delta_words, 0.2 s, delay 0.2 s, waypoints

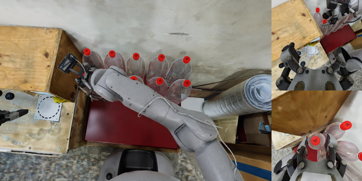R -236 653 257, -65 65 39, 52 0 85, 61. L -398 508 113, 42 64 64, 84 -1 -54, 121. Camera 974, 0 96 27, 100 0 0

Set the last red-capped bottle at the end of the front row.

R right 2 up 35 near 10 tipaway 0 open 1 L away 1
